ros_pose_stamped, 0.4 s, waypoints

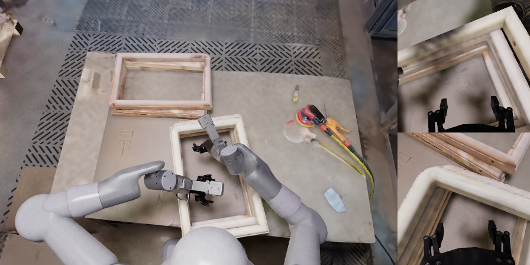R 522 33 218, 55 40 -73, 59 -81 1, 71. L 314 1 258, 9 -62 -78, -98 6 -17, 70. Camera 64 34 1314, 41 2 -91, 5 -100 0
right_pose: {position: {x: 0.5220, y: 0.0335, z: 0.2176}, orientation: {x: -0.885, y: -0.289, z: -0.349, w: 0.109}}
right_gripper: {position: 0.0705}
left_pose: {position: {x: 0.3137, y: 0.0011, z: 0.2578}, orientation: {x: 0.626, y: -0.704, z: 0.280, w: 0.182}}
left_gripper: {position: 0.0695}

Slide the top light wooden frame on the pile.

right_pose: {position: {x: 0.5359, y: 0.0429, z: 0.1798}, orientation: {x: -0.887, y: -0.285, z: -0.346, w: 0.110}}
right_gripper: {position: 0.0706}
left_pose: {position: {x: 0.3547, y: 0.1126, z: 0.2548}, orientation: {x: 0.761, y: -0.508, z: 0.363, w: 0.176}}
left_gripper: {position: 0.0706}
